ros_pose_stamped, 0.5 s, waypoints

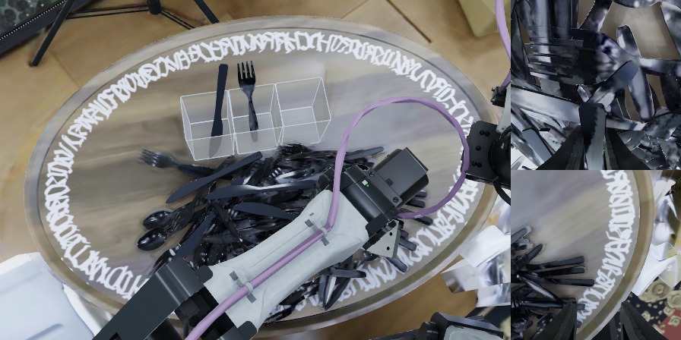R 228 -333 163, 22 -11 -97, -47 -88 0, 29. L 217 -122 56, 20 2 -98, -89 42 -18, 12. Camera 68 12 805, 32 -7 -95, -21 -98 0
right_pose: {position: {x: 0.2284, y: -0.3334, z: 0.1631}, orientation: {x: 0.963, y: -0.242, z: 0.119, w: 0.028}}
right_gripper: {position: 0.0286}
left_pose: {position: {x: 0.2172, y: -0.1219, z: 0.0557}, orientation: {x: -0.538, y: 0.836, z: -0.049, w: 0.091}}
left_gripper: {position: 0.0116}

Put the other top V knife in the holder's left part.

right_pose: {position: {x: 0.2283, y: -0.3335, z: 0.1631}, orientation: {x: 0.963, y: -0.241, z: 0.120, w: 0.028}}
right_gripper: {position: 0.0295}
left_pose: {position: {x: 0.2201, y: -0.1210, z: 0.1368}, orientation: {x: -0.581, y: 0.805, z: -0.105, w: 0.060}}
left_gripper: {position: 0.0000}
